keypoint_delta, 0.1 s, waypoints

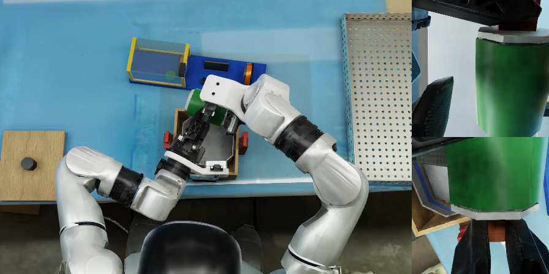R 55 806 236, -25 96 8, 36 1 93, 12. L 5 796 237, 46 -2 89, -2 100 3, 68. Camera 955, 0 97 24, 100 0 0

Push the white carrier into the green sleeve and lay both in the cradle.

R501501500506500510497500487 L470503475516512488517503494
